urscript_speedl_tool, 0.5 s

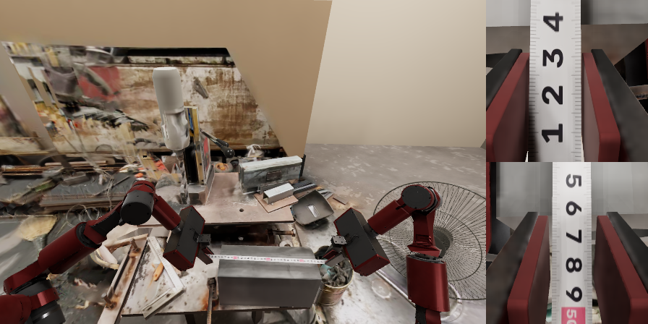R 264 568 380, -50 86 2, 4 0 100, 15. L -99 586 396, 50 87 -2, -4 0 -100, 15. Base. Camera 781, 1 52 85, 100 -1 0

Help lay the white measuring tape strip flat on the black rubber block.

speedl(in_tool([-0.013, 0.002, 0.018, 0.00, 0.00, 0.00]), a=5) # right
rq_move(224) # right
speedl(in_tool([-0.009, -0.001, 0.020, 0.00, 0.00, 0.00]), a=5) # left
rq_move(224) # left
set_base([0.000, 0.000, 0.000])
